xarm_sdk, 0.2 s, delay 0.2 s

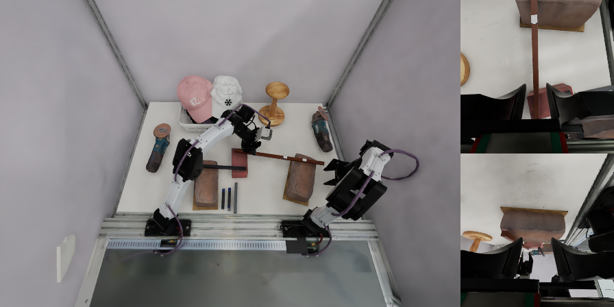R 201 -404 126, 5 23 -97, -98 22 0, 65. L 352 -92 116, -16 -69 -71, -98 21 2, 43. Camera -178 15 964, 51 2 -86, 1 -100 -1
right.set_servo_cartesian([200.6, -403.9, 126.3, -179.9, 13.4, -102.4])
right.set_gripper_position(640)
left.set_servo_cartesian([351.5, -92.5, 115.6, 178.3, -45.0, -100.7])
left.set_gripper_position(420)

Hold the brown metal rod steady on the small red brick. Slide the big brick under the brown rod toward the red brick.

right.set_servo_cartesian([199.8, -401.1, 86.7, -180.1, 16.3, -102.8])
right.set_gripper_position(649)
left.set_servo_cartesian([351.9, -92.6, 90.3, 178.6, -44.6, -100.8])
left.set_gripper_position(352)
